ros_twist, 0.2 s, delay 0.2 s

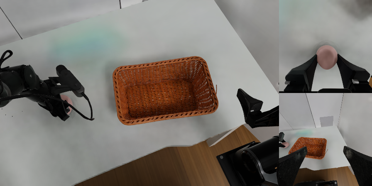R 125 -320 289, 89 -3 -46, -7 -100 -7, 100. L 363 136 45, 4 -12 -99, -94 -35 1, 55. Camera 18 2 760, 37 -14 -92, -36 -93 0

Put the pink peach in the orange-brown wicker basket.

right_twist: {linear: {x: 0.000, y: 0.000, z: 0.000}, angular: {x: 0.00, y: 0.00, z: 0.00}}
right_gripper: {position: 0.100}
left_twist: {linear: {x: -0.038, y: -0.143, z: 0.158}, angular: {x: 0.00, y: 0.00, z: 0.00}}
left_gripper: {position: 0.015}
